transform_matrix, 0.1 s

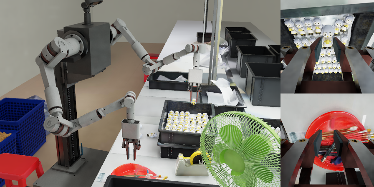R 446 -435 105, 0 0 -100, 99 11 0, 25. L 636 155 216, 3 -21 -98, 99 12 1, 25. Camera 941 -1679 923, -32 88 -34, 94 34 0
right matrix: -0.109 0.994 0.003 0.446 0.994 0.109 0.003 -0.435 0.003 0.003 -1.000 0.105; gripper: 0.025
left matrix: -0.116 0.993 0.033 0.636 0.970 0.120 -0.211 0.155 -0.214 0.008 -0.977 0.216; gripper: 0.025

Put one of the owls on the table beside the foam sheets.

right gripper: 0.026
left matrix: -0.113 0.993 0.036 0.636 0.968 0.118 -0.223 0.155 -0.225 0.010 -0.974 0.218; gripper: 0.010
